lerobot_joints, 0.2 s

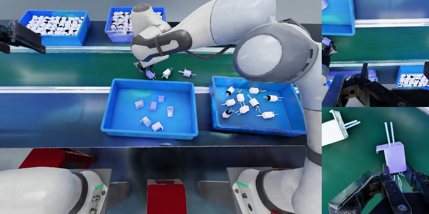R joints 20 59 25 -71 -27 124 20, 598 112 23, 0 0 -100, -50 87 0, 30. L joints 5 -62 6 -160 2 125 8, 344 399 387, 44 2 -90, -1 100 2, 88. Camera 35 52 655, 46 -2 -89, -1 -100 2
{"right_j1.pos": 19.9, "right_j2.pos": 58.6, "right_j3.pos": 25.2, "right_j4.pos": -70.7, "right_j5.pos": -26.6, "right_j6.pos": 124.1, "right_j7.pos": 19.5, "right_grip.pos": 34, "left_j1.pos": 5.2, "left_j2.pos": -61.9, "left_j3.pos": 5.6, "left_j4.pos": -160.2, "left_j5.pos": 2.4, "left_j6.pos": 124.9, "left_j7.pos": 7.7, "left_grip.pos": 100}

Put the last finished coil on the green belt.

{"right_j1.pos": 19.8, "right_j2.pos": 58.5, "right_j3.pos": 25.2, "right_j4.pos": -71.0, "right_j5.pos": -26.6, "right_j6.pos": 124.2, "right_j7.pos": 19.1, "right_grip.pos": 51, "left_j1.pos": 5.2, "left_j2.pos": -61.9, "left_j3.pos": 5.6, "left_j4.pos": -160.2, "left_j5.pos": 2.4, "left_j6.pos": 124.9, "left_j7.pos": 7.7, "left_grip.pos": 100}
